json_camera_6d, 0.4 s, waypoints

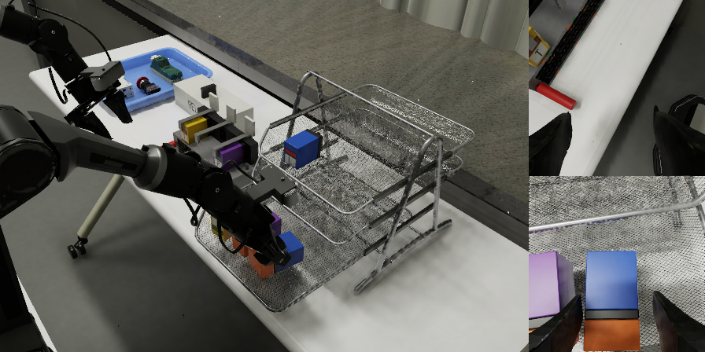R 16 116 866, 48 50 72, 51 51 -69, 55. L -309 -101 1086, 53 77 36, -37 59 -71, 69. Camera 704, 1 -79 -61
{"right": {"position": [0.016, 0.116, 0.866], "rotation": [0.712, -0.702, 0.011, 0.514, 0.510, -0.689], "gripper": 0.055}, "left": {"position": [-0.309, -0.101, 1.086], "rotation": [0.765, -0.240, -0.597, -0.372, 0.592, -0.715], "gripper": 0.069}}

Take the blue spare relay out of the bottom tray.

{"right": {"position": [0.028, 0.142, 0.893], "rotation": [0.744, -0.668, -0.005, 0.489, 0.550, -0.677], "gripper": 0.056}, "left": {"position": [-0.313, -0.085, 1.091], "rotation": [0.791, -0.220, -0.571, -0.381, 0.554, -0.740], "gripper": 0.070}}
